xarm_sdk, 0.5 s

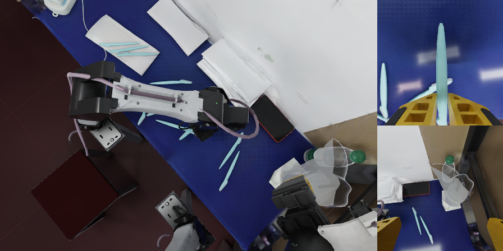R 254 -295 403, 70 -12 -70, -17 -99 0, 94. L 245 -24 61, -5 3 -100, -20 -98 -2, 10. Camera 146 -80 812, 10 10 -99, 74 -67 0
right.set_servo_cartesian([253.6, -294.8, 402.9, -179.8, -45.3, -9.8])
right.set_gripper_position(850)
left.set_servo_cartesian([245.0, -24.1, 61.3, -178.8, 3.2, -11.3])
left.set_gripper_position(90)

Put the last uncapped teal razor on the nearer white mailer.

right.set_servo_cartesian([253.6, -294.8, 402.9, -179.7, -45.2, -9.8])
left.set_servo_cartesian([247.9, 132.2, 86.1, -179.7, 1.6, -21.3])
left.set_gripper_position(0)
